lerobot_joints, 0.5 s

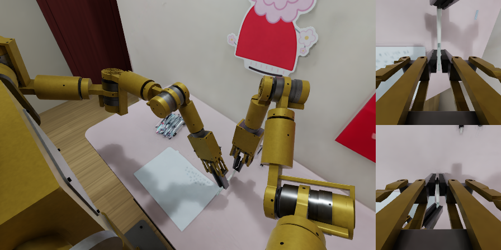R joints -24 84 65 -55 27 117 28, 494 -177 79, -1 -1 -100, 10 -99 1, 6. L joints 11 108 -11 -50 -74 62 -88, 398 -182 78, 6 -54 -84, 9 -84 54, 8. Camera 71 -339 764, 46 49 -74, 73 -69 0
{"right_j1.pos": -23.7, "right_j2.pos": 83.8, "right_j3.pos": 64.9, "right_j4.pos": -55.4, "right_j5.pos": 27.4, "right_j6.pos": 117.4, "right_j7.pos": 27.7, "right_grip.pos": 7, "left_j1.pos": 11.2, "left_j2.pos": 108.4, "left_j3.pos": -10.6, "left_j4.pos": -49.6, "left_j5.pos": -73.8, "left_j6.pos": 62.3, "left_j7.pos": -87.5, "left_grip.pos": 9}

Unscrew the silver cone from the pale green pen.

{"right_j1.pos": -33.8, "right_j2.pos": 72.3, "right_j3.pos": 75.3, "right_j4.pos": -69.3, "right_j5.pos": 41.8, "right_j6.pos": 116.6, "right_j7.pos": 25.3, "right_grip.pos": 0, "left_j1.pos": 22.9, "left_j2.pos": 94.3, "left_j3.pos": -12.2, "left_j4.pos": -70.3, "left_j5.pos": -61.2, "left_j6.pos": 49.2, "left_j7.pos": -93.7, "left_grip.pos": 0}
